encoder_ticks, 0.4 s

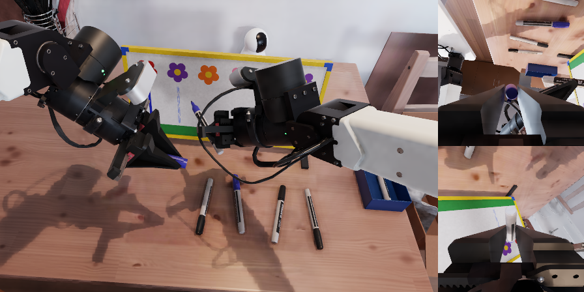R joints 33 101 71 -10 -17 19, 378 13 183, 45 67 -59, -51 74 45, 12. L joints -21 95 82 -61 47 60, 285 64 215, -8 -75 -65, 99 1 -13, 15. Camera 2 -11 586, 65 1 -76, 5 -100 3
2426,3196,2859,1931,1854,2262,12,1808,3125,2984,1353,2582,2728,15

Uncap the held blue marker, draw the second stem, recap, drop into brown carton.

2365,3107,2732,1950,1720,2095,0,1790,3151,3007,1338,2580,2733,0
